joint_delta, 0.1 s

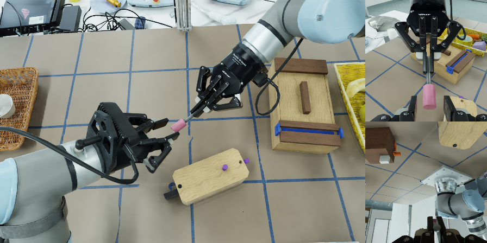R joints 93 -79 87 -60 -44 40, 416 -23 340, -49 69 -53, -82 -58 -1, 8. L joints -93 -63 -138 -24 49 34, 369 43 350, 49 -68 -54, -82 -58 -1, 37. Camera 174 -3 817, 41 3 -91, -3 -100 -4

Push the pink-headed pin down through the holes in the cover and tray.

R500500500500500500492 L489482502524508489499
